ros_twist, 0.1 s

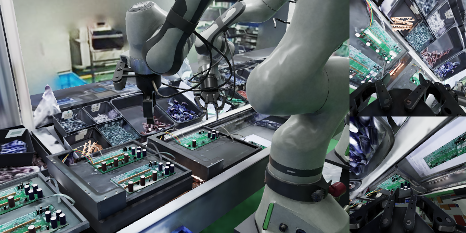R 500 -70 62, -52 43 -74, -64 -77 0, 37. L 473 269 170, 23 -25 -94, 67 -66 34, 88. Camera -248 848 521, 68 -64 -36, -69 -73 0

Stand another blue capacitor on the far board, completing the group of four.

right_twist: {linear: {x: 0.018, y: -0.035, z: 0.136}, angular: {x: 0.01, y: -0.05, z: 0.01}}
right_gripper: {position: 0.079}
left_twist: {linear: {x: 0.000, y: 0.000, z: 0.000}, angular: {x: 0.00, y: 0.00, z: 0.00}}
left_gripper: {position: 0.088}
